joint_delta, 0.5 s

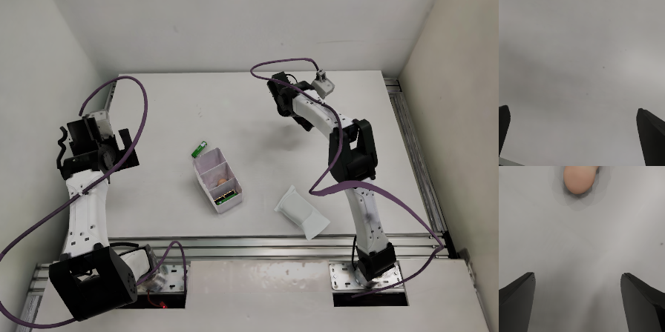R joints 24 136 119 -57 51 75, 507 -182 99, 49 -62 -61, -82 -57 -8, 63. L joints 19 63 54 -37 0 1, 280 402 188, 65 23 -73, 30 -95 -3, 90. Camera -175 21 939, 50 0 -86, -1 -100 -1

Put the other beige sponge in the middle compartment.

R478575554545625450499
